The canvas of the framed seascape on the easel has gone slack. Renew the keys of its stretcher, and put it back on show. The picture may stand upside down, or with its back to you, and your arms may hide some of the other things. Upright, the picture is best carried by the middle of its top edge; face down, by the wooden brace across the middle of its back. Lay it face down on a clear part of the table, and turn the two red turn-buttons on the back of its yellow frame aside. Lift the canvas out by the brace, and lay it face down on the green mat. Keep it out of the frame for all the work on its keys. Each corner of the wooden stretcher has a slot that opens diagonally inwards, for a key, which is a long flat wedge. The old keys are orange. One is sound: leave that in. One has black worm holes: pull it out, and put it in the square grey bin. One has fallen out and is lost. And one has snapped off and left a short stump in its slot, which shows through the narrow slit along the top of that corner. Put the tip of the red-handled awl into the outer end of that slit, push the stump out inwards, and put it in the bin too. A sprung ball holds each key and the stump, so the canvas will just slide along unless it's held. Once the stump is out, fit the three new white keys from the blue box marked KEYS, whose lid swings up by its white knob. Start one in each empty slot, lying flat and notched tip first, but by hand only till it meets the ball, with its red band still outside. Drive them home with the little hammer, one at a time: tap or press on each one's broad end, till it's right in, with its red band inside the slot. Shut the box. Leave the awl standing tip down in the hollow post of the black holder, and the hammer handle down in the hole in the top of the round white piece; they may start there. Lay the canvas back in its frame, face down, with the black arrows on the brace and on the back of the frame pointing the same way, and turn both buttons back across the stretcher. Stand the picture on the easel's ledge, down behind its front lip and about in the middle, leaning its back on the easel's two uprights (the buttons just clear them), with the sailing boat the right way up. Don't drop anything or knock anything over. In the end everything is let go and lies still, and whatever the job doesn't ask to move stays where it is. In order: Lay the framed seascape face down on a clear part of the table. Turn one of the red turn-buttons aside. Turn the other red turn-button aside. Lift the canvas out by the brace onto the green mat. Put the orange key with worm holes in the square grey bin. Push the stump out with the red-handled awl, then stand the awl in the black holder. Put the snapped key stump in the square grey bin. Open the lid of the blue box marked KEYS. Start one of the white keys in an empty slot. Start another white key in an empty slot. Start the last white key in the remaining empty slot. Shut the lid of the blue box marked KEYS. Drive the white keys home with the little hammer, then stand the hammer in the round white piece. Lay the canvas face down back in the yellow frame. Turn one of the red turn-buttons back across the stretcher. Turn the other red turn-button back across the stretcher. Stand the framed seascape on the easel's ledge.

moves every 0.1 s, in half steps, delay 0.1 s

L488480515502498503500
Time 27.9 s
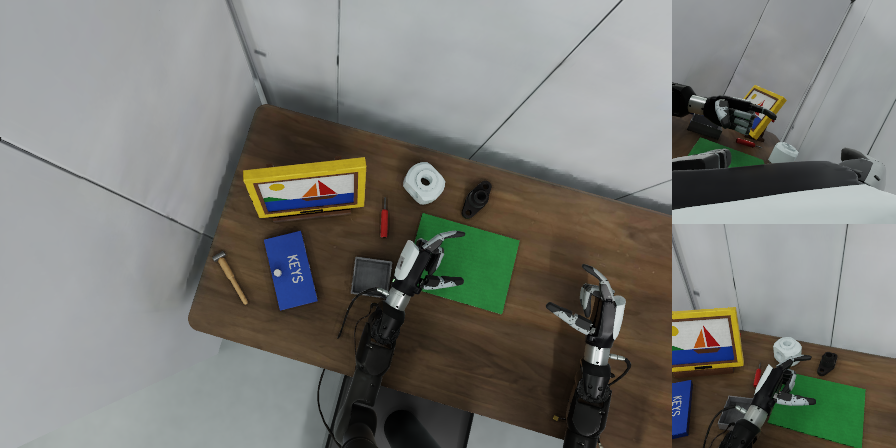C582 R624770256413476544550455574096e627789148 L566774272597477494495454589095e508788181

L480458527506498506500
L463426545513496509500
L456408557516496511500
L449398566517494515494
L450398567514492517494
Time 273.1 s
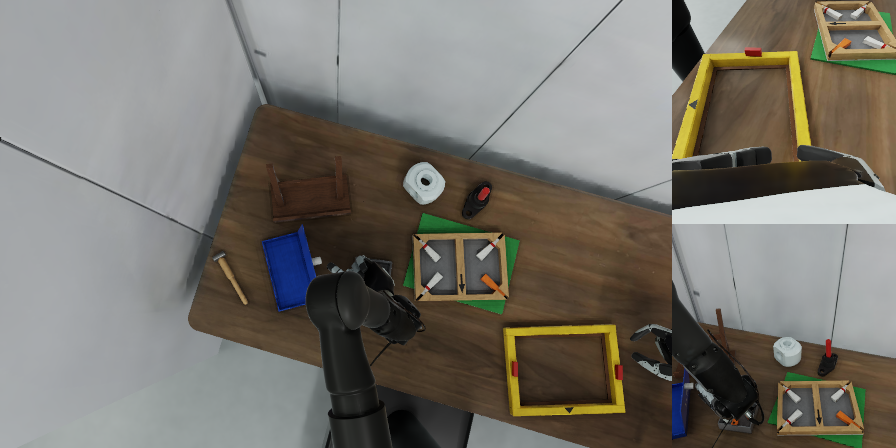C582 R661777224425566502502499600023e689739130 L495782268407497536498600504026e499699248

L475496509500496500500
L478496507e493486497
L479496508e496488498
L481496507
L482496509
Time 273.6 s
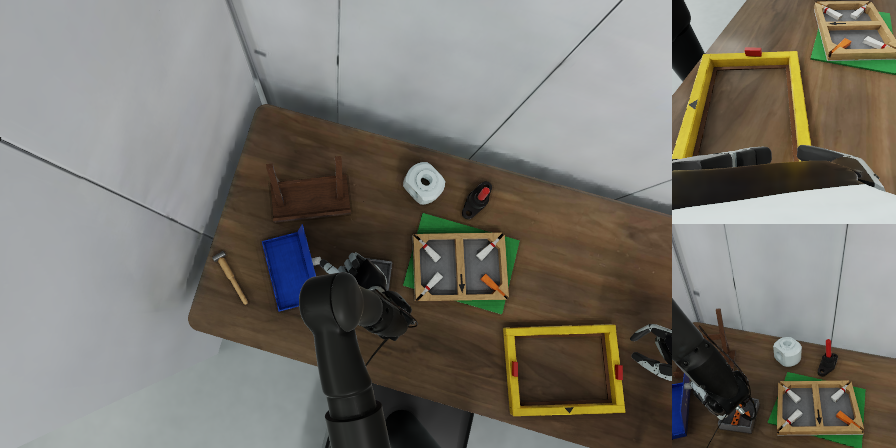C582 R661777224425566502502499600023e689739130 L491782269406497535498600503026e497697248

L483498506
L487498509503500501487
L491498508501500502487
L493500504500500500478
L494500502500500500484
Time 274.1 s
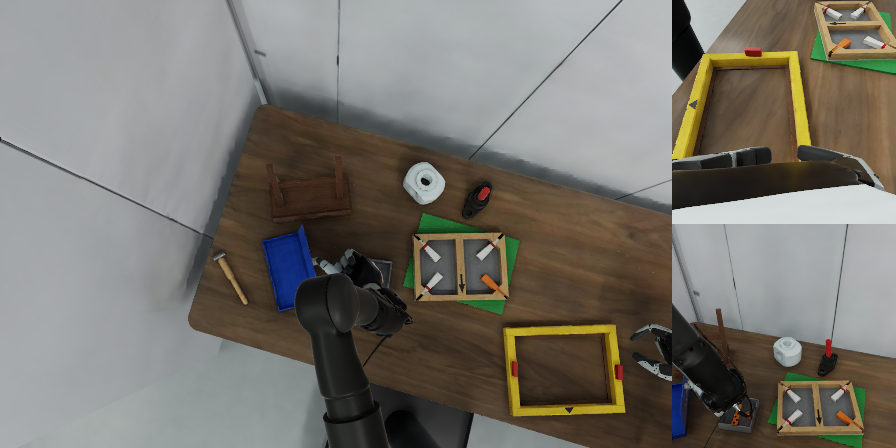C582 R661777224425566502502499600023e689739130 L489782271406497535499600504017e495696247

L496498500500498500489
L496498500500498500489
L496498500501500502489
L494498502
L496498500
L496498500
L496498500
L496498500
L496498500
L496500500
L496500500
L497498502
L497498502
L497498502
L497498502
L497498502
L497498502
hold
L489496498504500488490
L482494495507500474490
L475494490508496464490
L471494488508496461490
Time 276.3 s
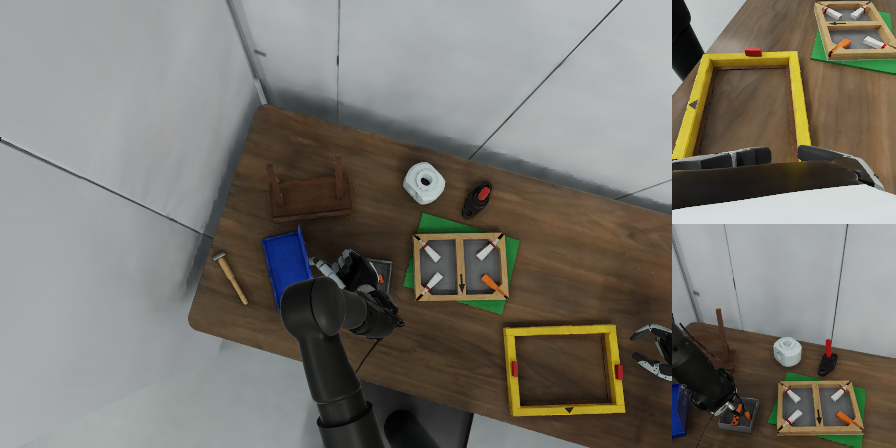C582 R661777224425566502502499600023e689739130 L487781271407505537508599507016e487695245

L469496489509496459490e379492440
L470498486509496459490e377500429
L467500486509494459490
L467502486509494459490
L467504486509496459490
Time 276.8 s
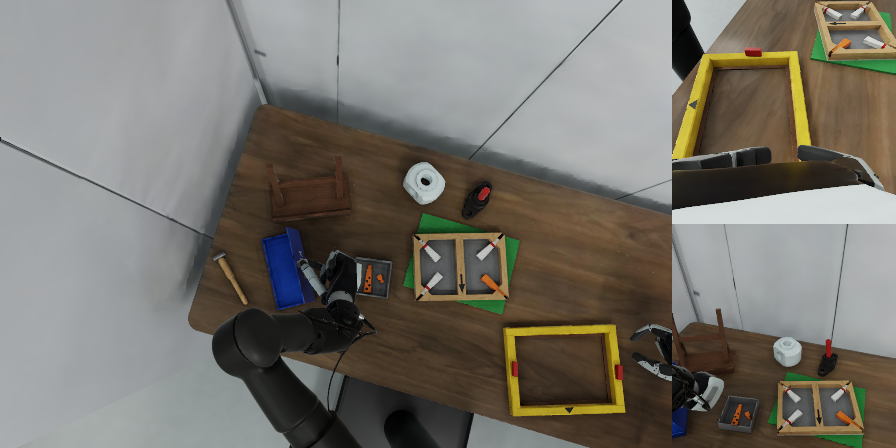C582 R661777224425566502502499600023e689739130 L481780270413531538539591516016e463693231

L467506486509496459490
L470508486507496460490e426510417
L470512486507496460490e434516419
L469514484509496459490
L469516484509496459490
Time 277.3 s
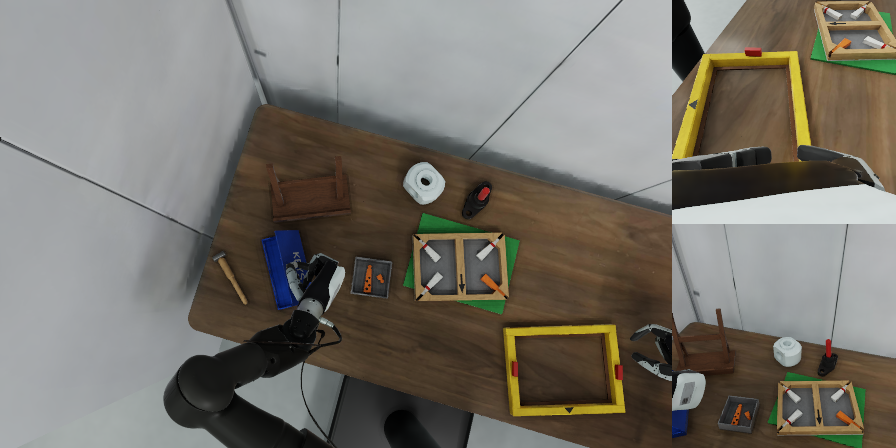C582 R661777224425566502502499600023e689739130 L475781268427554541566572523016e447694214

L471518485508498461490
L474520486508500461490
L477524486508498461490
L476528482509498459490
L472532482510498453490
